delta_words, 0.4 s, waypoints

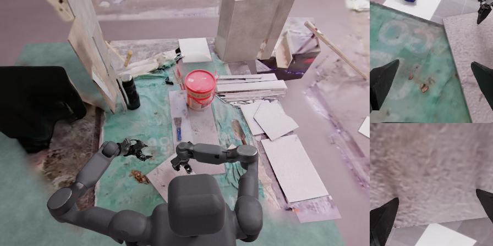R 2 1400 535, 0 100 2, -63 -1 78, 88. L -226 1266 602, 63 71 32, 45 0 -89, 83. Camera 1422, 0 84 55, 100 -1 0

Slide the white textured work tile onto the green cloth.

R right 11 up 4 away 5 tipaway 0 L right 2 up 1 near 1 tipaway 0 open 1
